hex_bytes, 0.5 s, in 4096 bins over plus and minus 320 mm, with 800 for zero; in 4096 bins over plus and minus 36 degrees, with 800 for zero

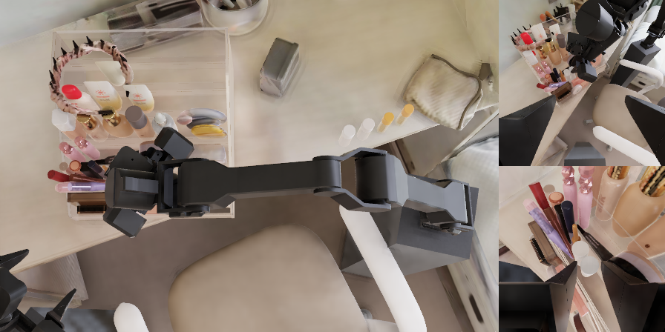R -201 1059 239, -52 78 35, 54 -2 84, 30. L -288 888 54, 47 63 61, 79 0 -61, 86. Camera 1179, 0 97 23, 100 0 0

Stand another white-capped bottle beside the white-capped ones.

7F98028097F28057F3CD6800800800800800800000
